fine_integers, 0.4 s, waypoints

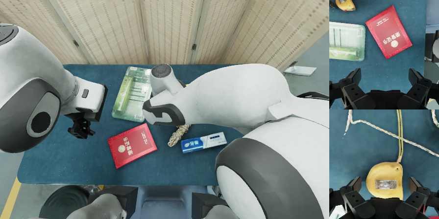R 501 44 28, 0 0 -100, -94 -34 0, 85. L 325 250 303, -1 2 -100, -100 1 1, 85. Camera 188 3 766, 38 4 -92, 9 -100 -1
50140,4376,2803,25675,-18076,65,8494,32495,24986,30250,-22113,22250,279,8493

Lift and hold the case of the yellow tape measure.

50095,4361,2569,25662,-18066,43,8494,32493,24986,30249,-22114,22250,280,8492
